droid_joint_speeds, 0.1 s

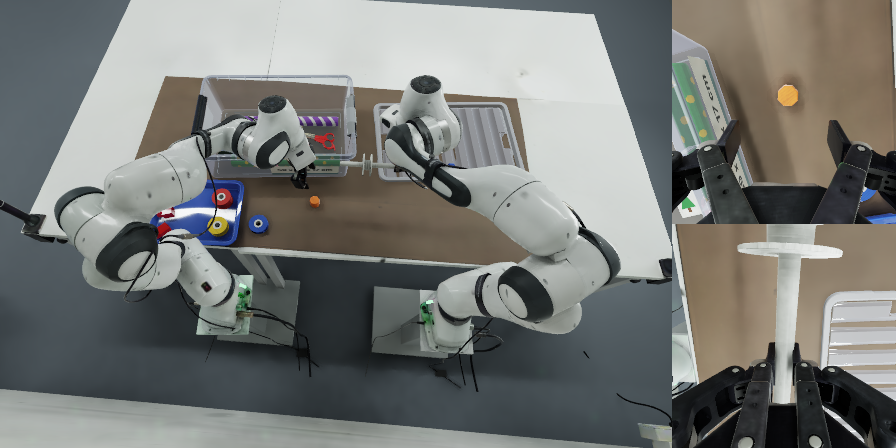R joints 20 -23 10 -130 4 108 -64, 367 -167 251, -1 0 -100, 100 7 -1, 17. L joints -48 -24 7 -141 -9 125 67, 342 117 187, 0 -20 -98, -98 17 -3, 75. Camera -240 -4 1171, 39 2 -92, 7 -100 1

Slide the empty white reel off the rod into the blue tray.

[0.00, 0.00, 0.00, 0.00, 0.00, 0.00, 0.00, 1.00, -0.10, 0.29, 0.34, 0.46, -0.93, -0.34, 0.07, 0.08]
